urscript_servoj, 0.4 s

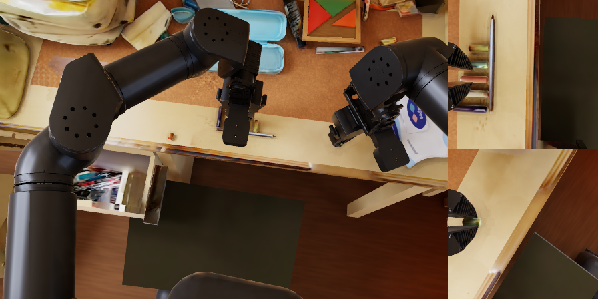R joints 78 -148 -69 -71 56 -74 21, 469 -211 41, -2 1 -100, -50 86 2, 9. L joints 83 169 67 -58 -4 -44 -65, 496 22 42, 0 0 -100, 2 100 0, 14. Camera 147 14 950, 28 4 -96, 13 -99 0
servoj([1.3568, -2.5818, -1.2074, -1.2477, 0.9761, -1.2999, 0.3745]) # right
rq_move(231) # right
servoj([1.4440, 2.9517, 1.1686, -1.0112, -0.0753, -0.7676, -1.1290]) # left
rq_move(216) # left

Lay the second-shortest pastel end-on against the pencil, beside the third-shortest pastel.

servoj([1.3516, -2.8368, -1.0453, -1.1015, 0.1956, -0.9257, 0.9301]) # right
rq_move(241) # right
servoj([1.3804, 2.5266, 1.2108, -1.4869, -0.2976, -0.7935, -1.0807]) # left
